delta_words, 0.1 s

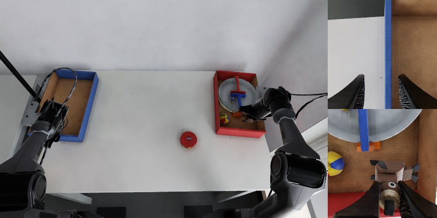R 385 753 384, 3 99 16, 99 -1 -14, 23. L -391 751 300, -40 92 3, 5 -1 100, 40. Camera 850, 3 87 48, 100 -3 0

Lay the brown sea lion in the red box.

R right 7 up 4 away 11 tipaway 6 cw 1 tipright 1 close 5 L right 0 open 1
